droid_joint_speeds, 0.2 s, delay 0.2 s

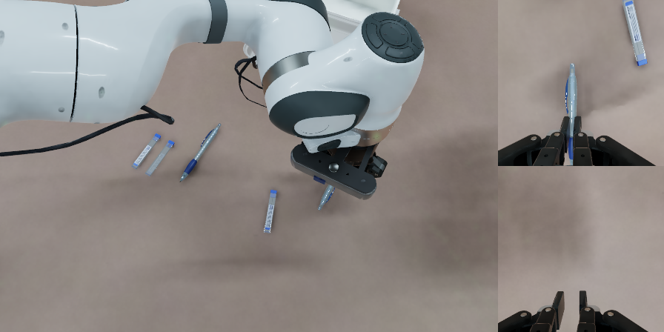R joints 42 -4 -37 -148 -2 143 -91, 438 -485 122, 0 0 -100, 99 14 0, 21. L joints -39 70 -46 -58 47 113 128, 356 -161 31, 1 0 -100, 47 88 0, 8. Camera 0 -3 799, 43 -1 -90, 0 -100 1

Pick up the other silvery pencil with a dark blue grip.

[0.00, 0.00, 0.00, 0.00, 0.00, 0.00, 0.00, 0.77, -0.08, 0.10, 0.01, 0.36, -0.31, -0.37, -0.30, 1.00]
